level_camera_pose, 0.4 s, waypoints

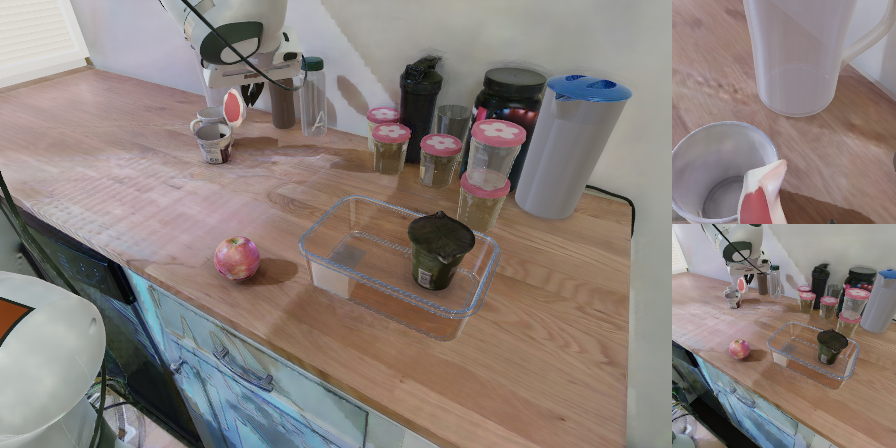R -203 332 911, -27 79 55, 90 0 44, 0. Camera 463, 0 61 79, 100 0 0
R449583478473579555590500544000

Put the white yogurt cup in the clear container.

R441584475473579555590500544000
